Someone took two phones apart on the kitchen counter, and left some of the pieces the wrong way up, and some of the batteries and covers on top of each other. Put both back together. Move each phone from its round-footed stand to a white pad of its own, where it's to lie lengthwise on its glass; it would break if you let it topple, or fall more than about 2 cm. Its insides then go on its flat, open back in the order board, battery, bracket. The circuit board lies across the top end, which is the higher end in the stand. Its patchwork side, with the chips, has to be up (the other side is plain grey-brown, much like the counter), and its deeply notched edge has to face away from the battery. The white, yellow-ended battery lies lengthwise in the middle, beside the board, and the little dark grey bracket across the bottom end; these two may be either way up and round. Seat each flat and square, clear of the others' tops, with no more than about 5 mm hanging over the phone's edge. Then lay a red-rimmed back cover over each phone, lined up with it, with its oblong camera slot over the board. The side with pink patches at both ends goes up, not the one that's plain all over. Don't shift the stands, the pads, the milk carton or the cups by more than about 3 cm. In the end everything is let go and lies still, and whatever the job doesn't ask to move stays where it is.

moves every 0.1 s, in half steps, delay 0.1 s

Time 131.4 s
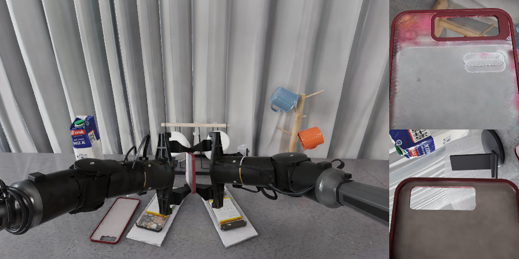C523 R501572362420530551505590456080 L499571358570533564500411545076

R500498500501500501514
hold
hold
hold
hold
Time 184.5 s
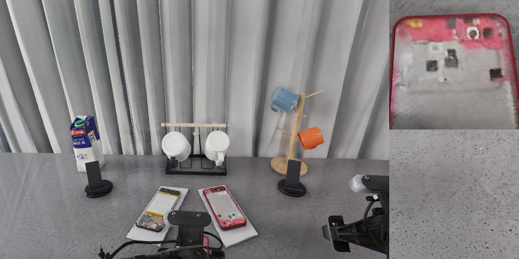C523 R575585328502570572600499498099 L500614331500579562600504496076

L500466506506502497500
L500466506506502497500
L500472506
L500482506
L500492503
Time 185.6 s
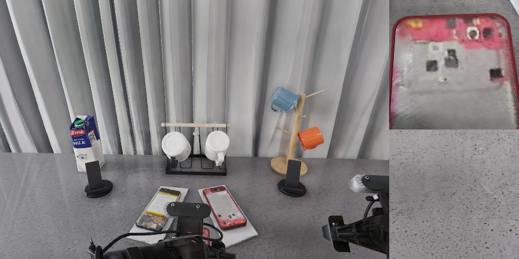C523 R575585328502570572600499498099 L500608333502578563600502495076

L482474567489512503500
L488488554490512505500
L490496556493514502500
L487498564494514500500
L489496568496516499500
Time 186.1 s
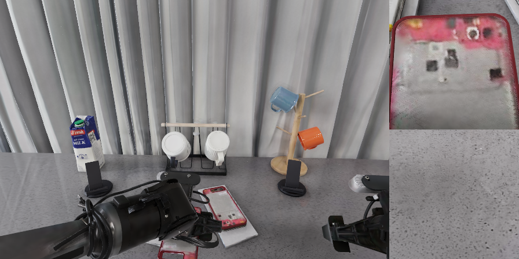C523 R575585328502570572600499498099 L495602345502582558599504490076

L486492574500516494500
L486488577504518493500
L488486578505518491500
L485486581509518490500
L482488581512518490500
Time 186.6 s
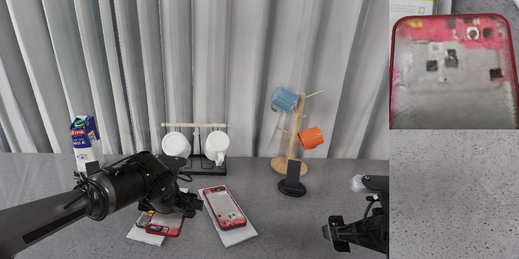C523 R575585328502570572600499498099 L487602360506584554598505481076

L485486579515516489500
L488494573516514488500
L490498564516510488500
L495498555516508488500
L503492547516506488500
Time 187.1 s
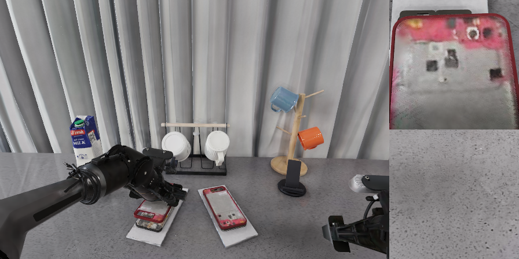C523 R575585328502570572600499498099 L479605372511582556596505473076

L509492538515506487500
L513492533515504487500
L514492529514504485500
L515494525514502485500
L514496523512502487500
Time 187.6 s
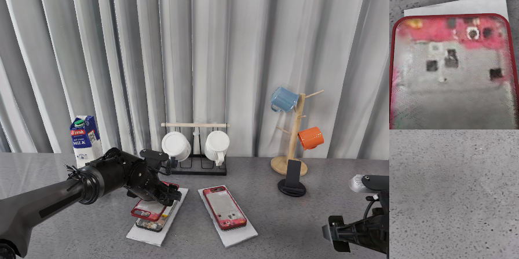C523 R575585328502570572600499498099 L477608376513581557595506470076

L515492519512500487500
L515494516511500488500
L516494515511500485500
L519494515511500485500
L516488515511500488500
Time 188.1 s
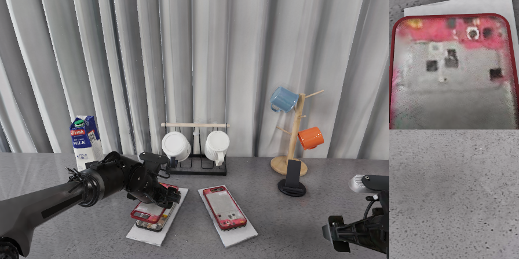C523 R575585328502570572600499498099 L476610377513580558595506470076

L518484513511500488500
L518482513511500488500
L519482512509500487500
L518480513511500485500
L516482512509500490500
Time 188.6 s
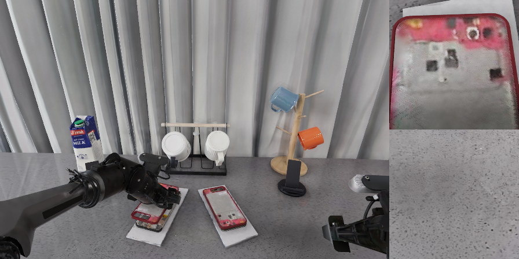C523 R575585328502570572600499498099 L477611378514580559595505470076

L512486508507500493500
L506490505504500496500
L504492501
L501494501
L501496501
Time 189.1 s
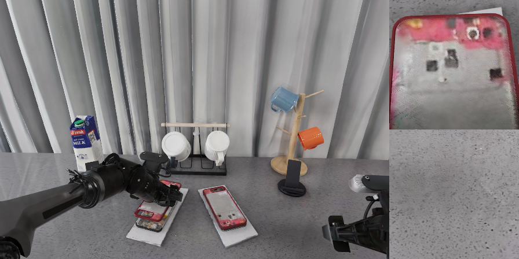C523 R575585328502570572600499498099 L479609379517577561595502470076

hold
L500504500
L500512500
L500520500
L500524500
L500526500
L501526501
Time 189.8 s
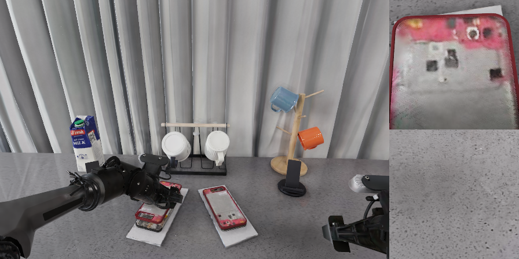C523 R575585328502570572600499498099 L479611379518577562595502470076

L500528500
L499528501
L499524501
L499522501
L500516500
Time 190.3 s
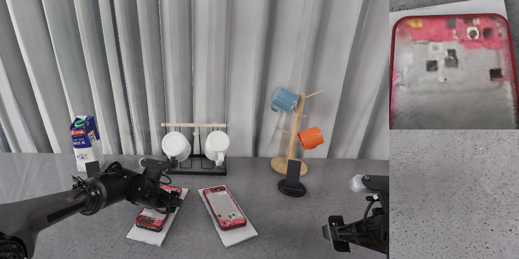C523 R575585328502570572600499498099 L479615379518577562595502469076

L499512499
L499510499
L499510499
L499508501
L499508501
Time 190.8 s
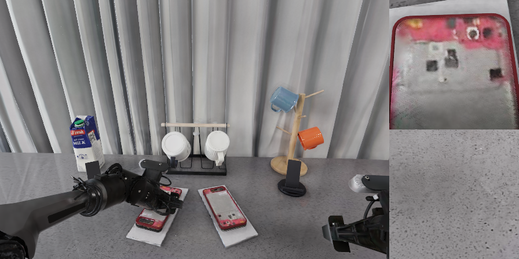C523 R575585328502570572600499498099 L479615379518577561595502470076

L500506500
hold
hold
hold
L500500500500500500517
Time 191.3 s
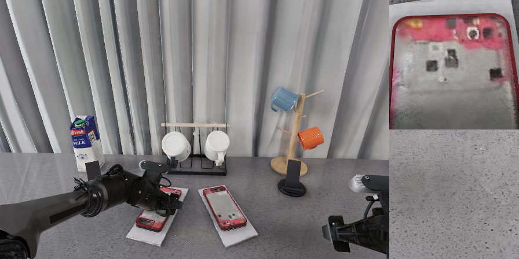C523 R575585328502570572600499498099 L479616379518577561595502470076

L500500500500500500517
L500500500500500500510
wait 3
L500482500
L500464500
L490440496
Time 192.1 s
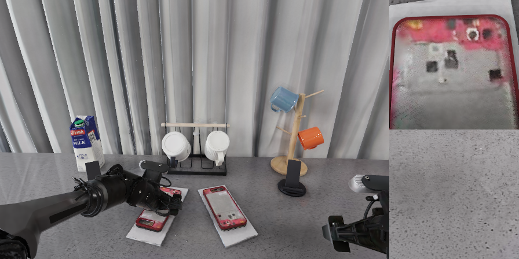C523 R575585328502570572600499498099 L479616379517577561595502470091

L481422491500498500500
L455416481501496499509
L432416473501494499509
L419434467501492499505
L419454461500492500500
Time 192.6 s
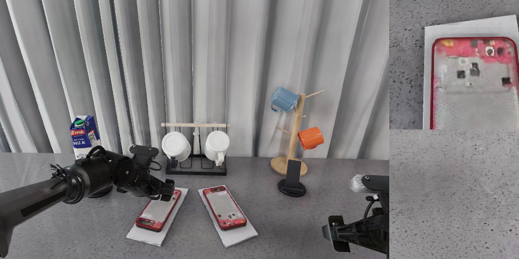C523 R575585328502570572600499498099 L471602378516576563596502473099

L422470458497492500500
L449482470
L450486468497496500500
L444486460497496500500
L436484452497494500500
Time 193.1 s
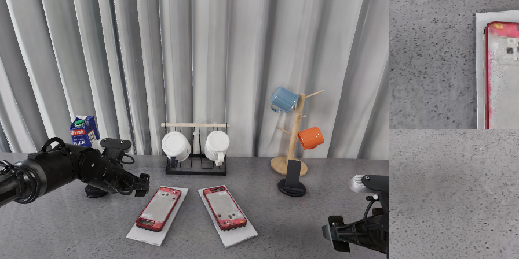C523 R575585328502570572600499498099 L457595371512576564598502478099

L452488467
L455492464499494499500
L450496454499494499500
L441496446499494499500
L459498465
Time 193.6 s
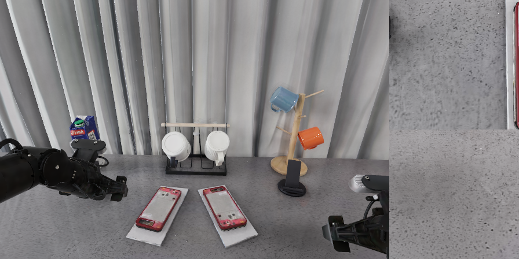C523 R575585328502570572600499498099 L446591362509576565599502483099

L460500463499496499500
L457504455499494499500
L447506443499492499500
L464508462499494499500
L466512460499494499500
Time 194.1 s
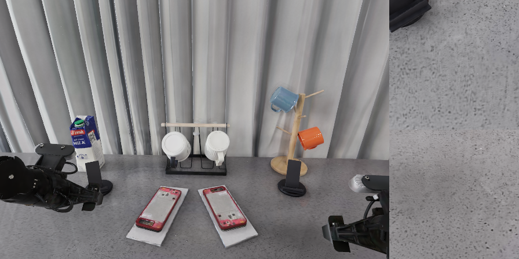C523 R575585328502570572600499498099 L435588352506574567599503489099

L463516452499494499500
L457520444499492499500
L469518460497494497500
L476520467497494497500
L480524471497496497500
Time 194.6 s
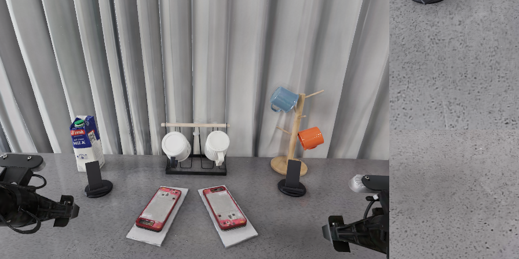C523 R575585328502570572600499498099 L427587341502573569600503494099

L482526470496496499500
L485526475494496497500
L488524484494496497500
L491526489494498497500
L493528490493498496500
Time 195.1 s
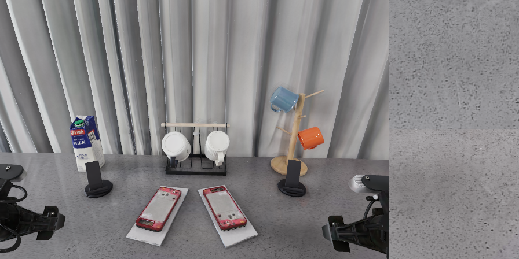C523 R575585328502570572600499498099 L423587335499572570600504497099

L494528492493498496500
L497526492493498496500
L497526492493498496500
L497526494493498496500
L497528500493500496500
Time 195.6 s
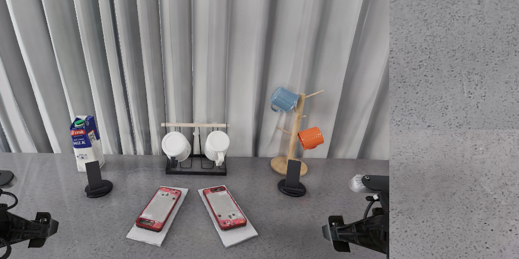C523 R575585328502570572600499498099 L421587331498571570600504499099

L502528504493500496500
L502526507493500496500
L503524508493500496500
L502522510493500496500
L503524508493500496500
L502522507493500496500
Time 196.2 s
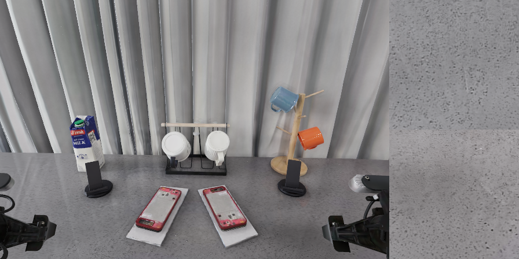C523 R575585328502570572600499498099 L421588331498571570600504499099

L502518507494500497500
L502512504
L501506501
hold
hold
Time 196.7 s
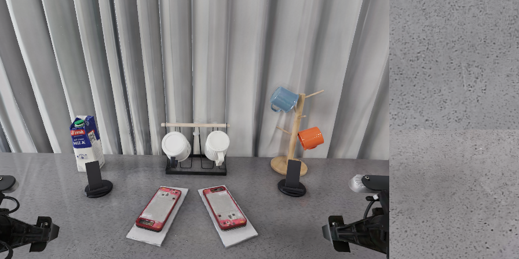C523 R575585328502570572600499498099 L421591331499573568600502499099

hold
hold
hold
hold
hold
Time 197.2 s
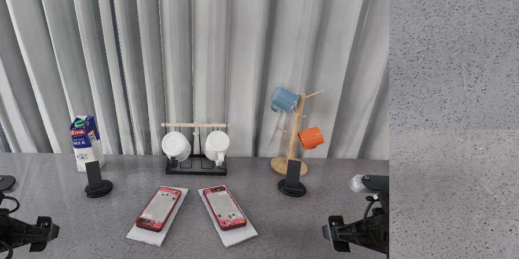C523 R575585328502570572600499498099 L421591331499573568600502499099

hold
hold
hold
hold
hold
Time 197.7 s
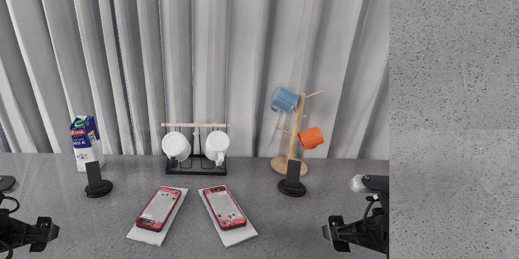C523 R575585328502570572600499498099 L421591331499573568600502499099

done
